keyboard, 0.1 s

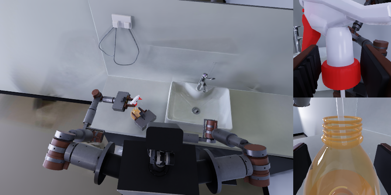R -56 1176 622, -69 8 72, 72 0 69, 61. L -69 1056 628, 93 -24 -27, -26 6 -96, 36. Camera 1272, 2 84 54, 100 -2 0

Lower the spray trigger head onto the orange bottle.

R> x6 L> f14 w1 x16
